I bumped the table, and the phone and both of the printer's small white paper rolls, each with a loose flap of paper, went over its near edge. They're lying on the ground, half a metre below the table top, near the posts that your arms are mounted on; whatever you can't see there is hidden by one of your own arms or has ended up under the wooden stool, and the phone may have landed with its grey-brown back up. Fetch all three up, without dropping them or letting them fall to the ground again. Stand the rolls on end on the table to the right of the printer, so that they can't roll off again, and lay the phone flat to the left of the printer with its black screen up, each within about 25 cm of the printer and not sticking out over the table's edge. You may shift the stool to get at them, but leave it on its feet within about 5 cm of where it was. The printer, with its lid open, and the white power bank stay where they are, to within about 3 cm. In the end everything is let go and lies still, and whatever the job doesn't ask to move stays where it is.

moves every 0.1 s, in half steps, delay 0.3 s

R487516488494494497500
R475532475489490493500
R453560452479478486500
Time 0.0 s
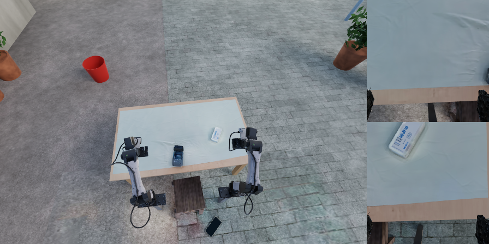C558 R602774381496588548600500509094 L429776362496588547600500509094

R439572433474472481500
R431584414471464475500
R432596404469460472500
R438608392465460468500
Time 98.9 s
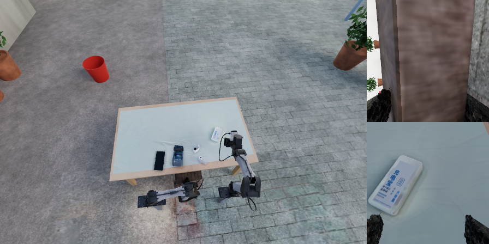C558 R597808406498563578600501502075 L513915346507539592507592460061

L494498431503498508490
L494498431503498508490
L494498431505498509490
L494498429505498509490
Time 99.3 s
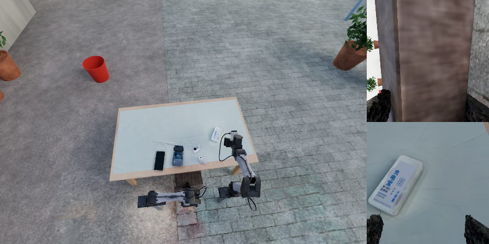C558 R597808406498563578600501502075 L514916335507539592507592460061

L494496429505500509490
L492496429505500509490
L488496430505502509490
L487498434507502509490
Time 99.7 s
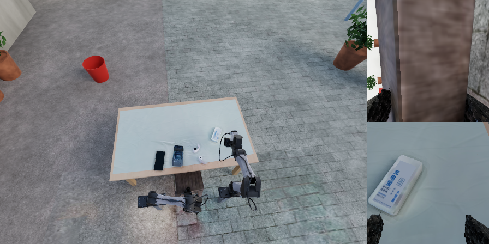C558 R597808406498563578600501502075 L516916325506539592507592460061

L485500436507502509490
L485502438509502509490
L485502438509500509490
L487500438509502509490
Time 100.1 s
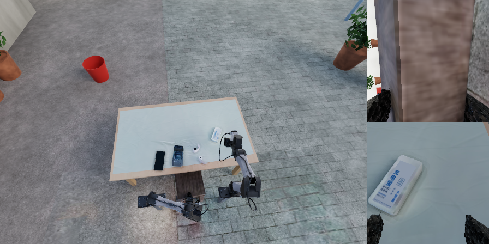C558 R597808406498563578600501502075 L519915313507541591508591459061

L487498438509502509490
L488498442509502507490
L490498449511504507490
L490496461511504507490
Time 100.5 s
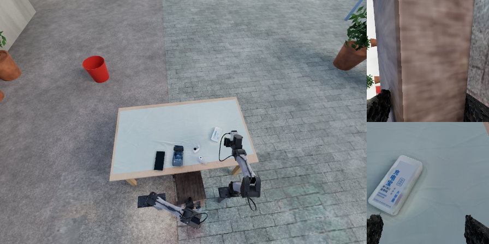C558 R597808406498563578600501502075 L520915303506541591508591458061

L489496469511504507490
L491496475511506507490
L492496481511506507490
L494496483511508507490
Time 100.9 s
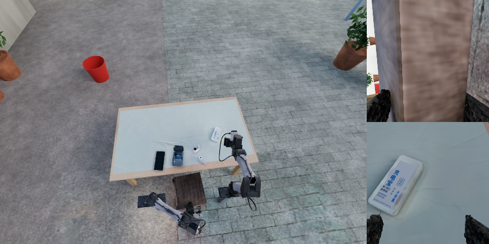C558 R597808406498563578600501502075 L520916294505542591509590458062

L495496487511508507490
L497496488511508507490
L498496486511508507490
L498496484511510507490
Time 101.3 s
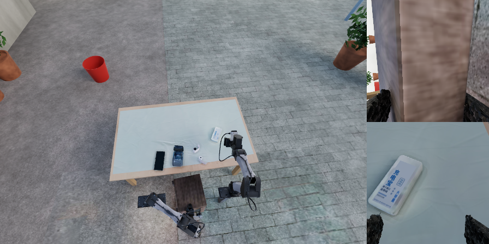C558 R597808406498563578600501502075 L520916290504542591509590458062

L497496488511510507490
L497496494511510507490
L498496498511510507490
L500496500511510507490
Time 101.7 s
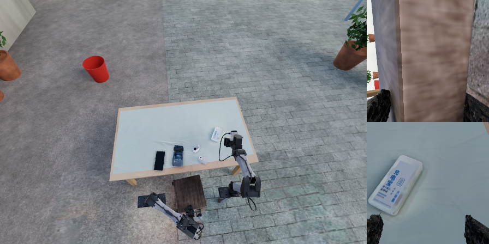C558 R597808406498563578600501502075 L520916288503542591509590458062

L500496500511512507490
L498496502511512507490
L497496506511512507490
L497496508511512507490
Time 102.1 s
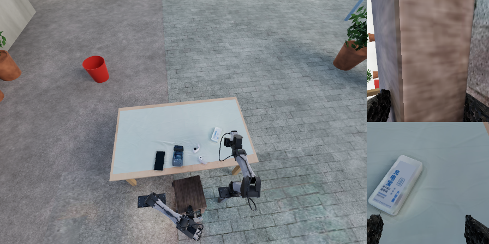C558 R597808406498563578600501502075 L520916287502542591509590458062

L497496508511512507490
L499496508511512505490
L499496508511512505490
L499496510509512505490
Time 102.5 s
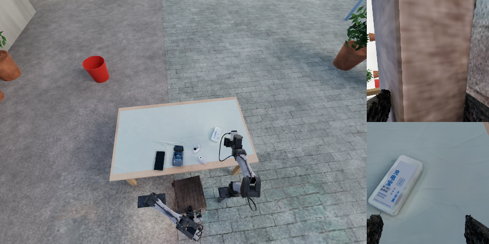C558 R597808406498563578600501502075 L520916286502542591509590458062

L499496510509512505490
L497496510509512507490
L499498506504506502490
L502500502498500500490
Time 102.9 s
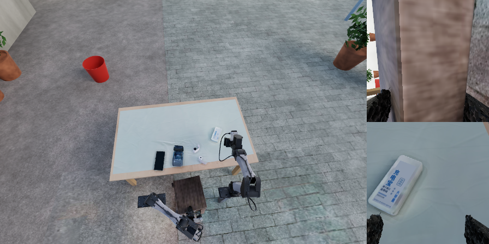C558 R597808406498563578600501502075 L520916286502542591509590458061

L500500500496498500533
L502500502498500500533
L502498502498500500527
L505486513506504505500
L504482519507504507500
L506478521509506507500
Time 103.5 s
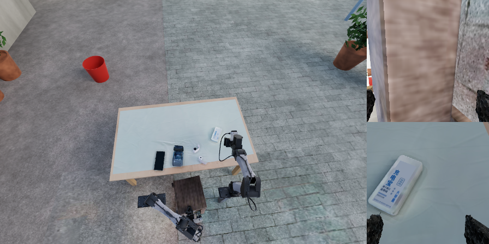C558 R597808406498563578600501502075 L519918284501545589512588455092

L506478521509506507500
L508476497509506507500
L513472471508506505500
L512450433506518503500
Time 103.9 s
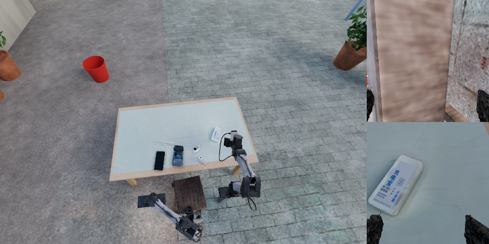C558 R597808406498563578600501502075 L518919284501546589513588454093

L499434405508530503500
L480418413508536505500
L482408430506532503500
L490418463504520500500
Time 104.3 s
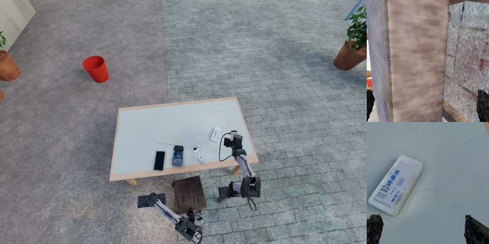C558 R597808406498563578600501502075 L521916279505546589510588454093

L502442480502512498500
L503468494504506498500
L502484500504504500500
L504488500
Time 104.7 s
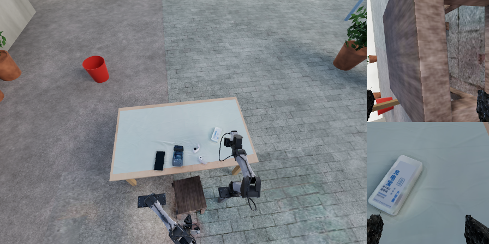C558 R597808406498563578600501502075 L517905267518544588501589455093

L504488500
L504488500
L504488500
L504488500
L504488498
L504490498
L502492498
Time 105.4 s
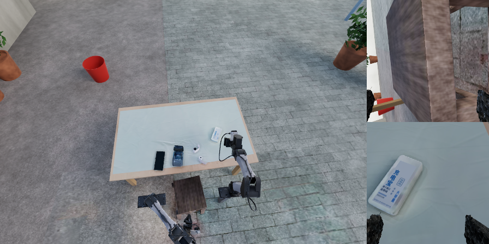C558 R597808406498563578600501502075 L517902267519544588501589455093

L500494500
hold
hold
hold
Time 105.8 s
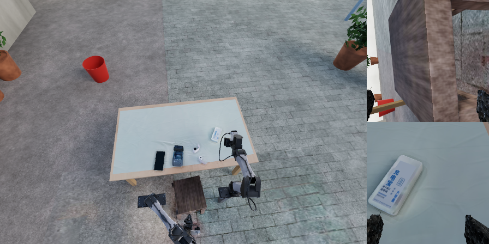C558 R597808406498563578600501502075 L518901267520543588501590455093

hold
hold
hold
hold
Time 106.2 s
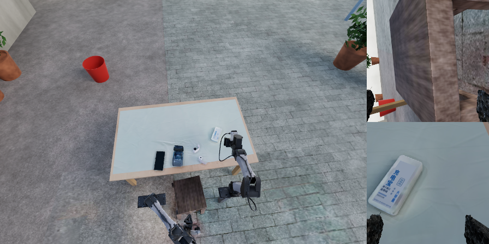C558 R597808406498563578600501502075 L518901267520543588501590456093

hold
hold
hold
hold
